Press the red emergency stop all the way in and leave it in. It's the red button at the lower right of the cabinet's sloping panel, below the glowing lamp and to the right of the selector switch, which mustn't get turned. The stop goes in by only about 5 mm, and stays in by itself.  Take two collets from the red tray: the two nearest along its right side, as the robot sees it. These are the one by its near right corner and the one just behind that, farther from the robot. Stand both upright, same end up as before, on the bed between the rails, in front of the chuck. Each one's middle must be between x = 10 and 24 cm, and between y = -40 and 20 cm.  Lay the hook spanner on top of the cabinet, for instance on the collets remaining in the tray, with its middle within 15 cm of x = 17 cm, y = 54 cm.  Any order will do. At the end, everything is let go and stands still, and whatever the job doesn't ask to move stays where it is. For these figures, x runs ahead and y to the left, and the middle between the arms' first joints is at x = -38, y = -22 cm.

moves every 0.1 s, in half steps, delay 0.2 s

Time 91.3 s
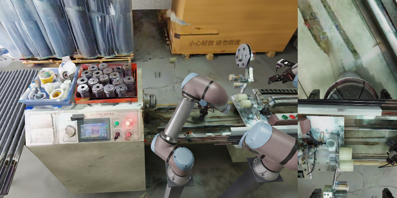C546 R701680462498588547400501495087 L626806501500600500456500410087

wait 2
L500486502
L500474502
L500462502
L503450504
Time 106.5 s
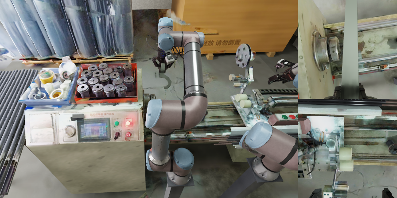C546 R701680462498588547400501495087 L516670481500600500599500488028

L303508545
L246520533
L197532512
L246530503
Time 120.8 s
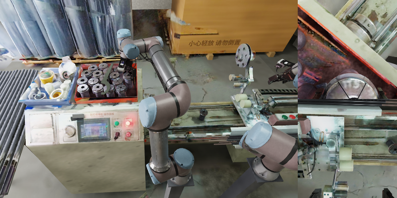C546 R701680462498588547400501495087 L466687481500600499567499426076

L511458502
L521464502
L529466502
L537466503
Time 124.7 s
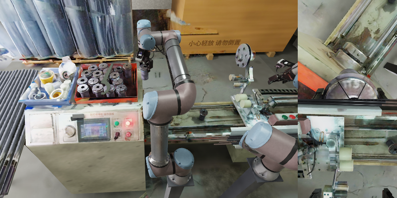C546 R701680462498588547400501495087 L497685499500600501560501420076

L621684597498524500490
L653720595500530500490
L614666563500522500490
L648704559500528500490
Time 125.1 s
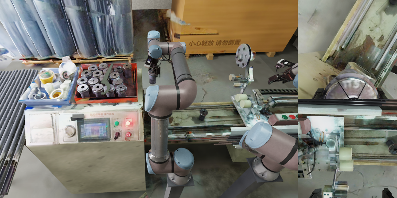C546 R701680462498588547400501495087 L512708513500600500551500414076

L678740547498532500490
L649702532498528500490
L674732515498532500490
L627672504498524500490
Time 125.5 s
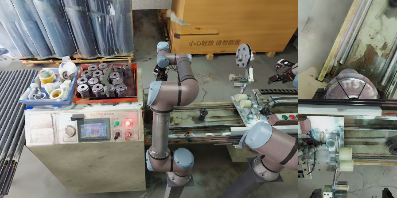C546 R701680462498588547400501495087 L530733520500600501541501409076

L648700485498528500490
L664720462498532500490
L634682464500526500490
L643696441500528500490
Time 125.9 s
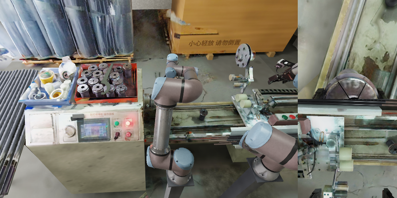C546 R701680462498588547400501495087 L548755521500600500530500405076

L640696424500530500490
L640698405498530500490
L607654420498524500490
L593640415498524500490
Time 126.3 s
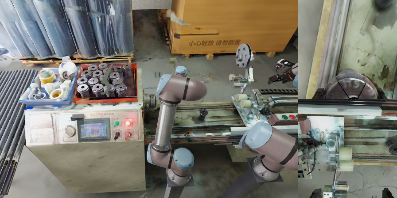C546 R701680462498588547400501495087 L563776515500600501520501402076

L578620418498520500490
L566606422498518500490
L551584435498516500490
L534558453500510500490
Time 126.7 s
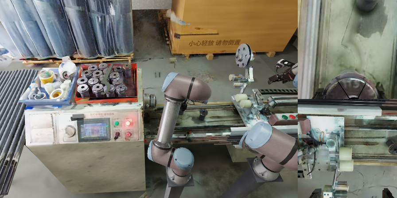C546 R701680462498588547400501495087 L577795504500600500509500400076

L519536470500506500490
L509520482
L504512489
L500508492
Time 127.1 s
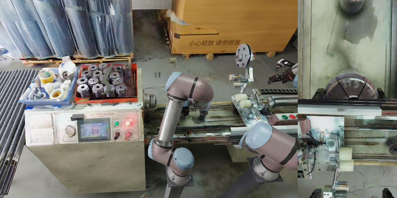C546 R701680462498588547400501495087 L581801499500600501505501400076

L499506494
L499506496
L500504498
hold
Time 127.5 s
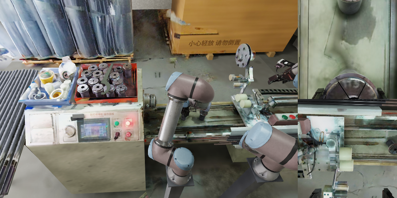C546 R701680462498588547400501495087 L581802498500600501505501400076

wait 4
L500504500
L500510500
L500514500
L500518502
L500518500
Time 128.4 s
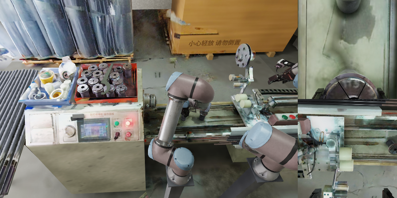C546 R701680462498588547400501495087 L581803498499600500505500400076

L500516500
L500510500500500500514
L500506500500500500512
L498504500500500500512
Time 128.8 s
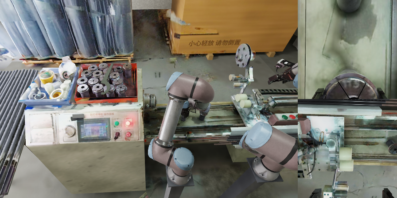C546 R701680462498588547400501495087 L581805498500600500505500400076

L500502500500500500512
L500502500500500500510
hold
hold
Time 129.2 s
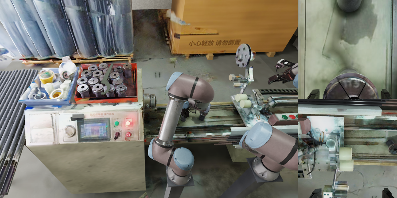C546 R701680462498588547400501495087 L581805498500600500505500400087

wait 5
L500488500
L500476500
L498464500
L500452500
L500448502
L500446502
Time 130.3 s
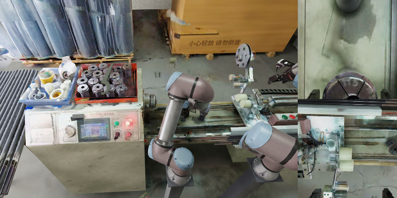C546 R701680462498588547400501495087 L581803498499600500505500400087

L500446502
L500446502
L500456502
L500468502
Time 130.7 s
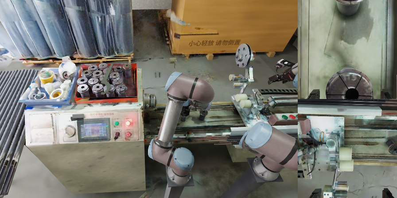C546 R701680462498588547400501495087 L581797498499600500505500400087

L500478502
L500486502
L500490502
L500494500
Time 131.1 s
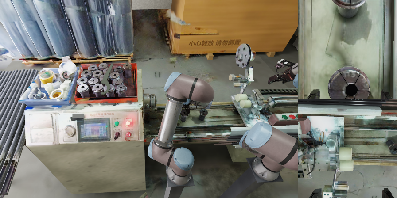C546 R701680462498588547400501495087 L581794498499600500505500400087

hold
hold
hold
hold
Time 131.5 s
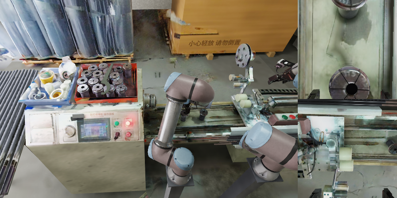C546 R701680462498588547400501495087 L581793498500600500505500400087

hold
hold
hold
hold
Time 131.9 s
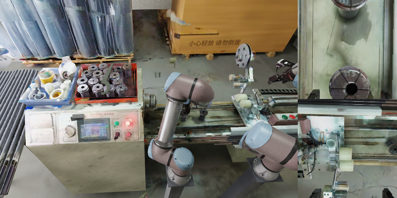C546 R701680462498588547400501495087 L581793498500600500505500400087

hold
hold
hold
hold
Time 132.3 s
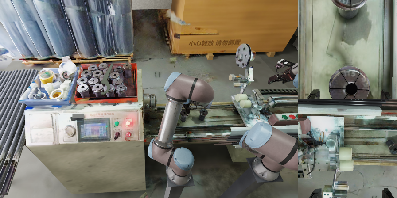C546 R701680462498588547400501495087 L581793498500600500505500400087

hold
hold
hold
hold
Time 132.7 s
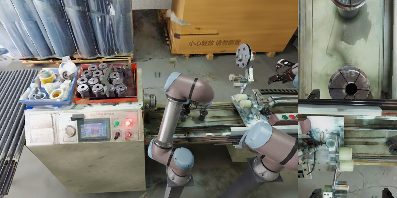C546 R701680462498588547400501495087 L581793498500600500505500400087

done
